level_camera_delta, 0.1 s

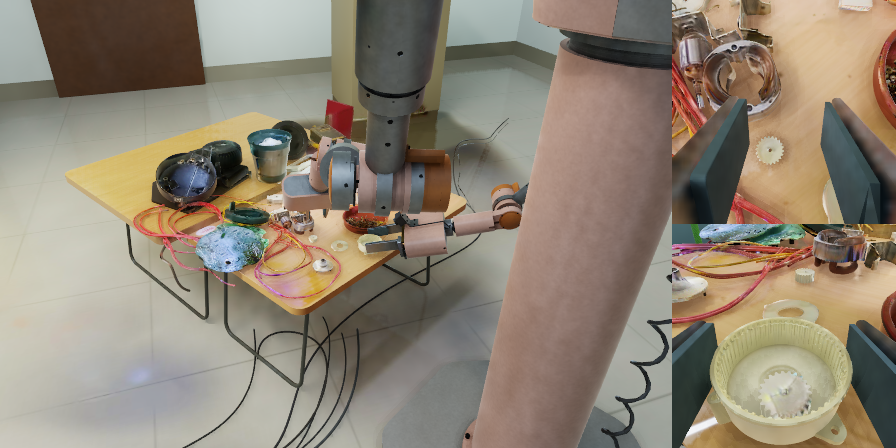R 80 624 931, -95 27 13, 13 0 99, 52. L -44 579 974, -8 78 62, 99 -1 15, 30. Camera 653, 0 53 85, 100 0 0

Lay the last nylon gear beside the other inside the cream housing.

R503503499500500499495 L491519497498498501501
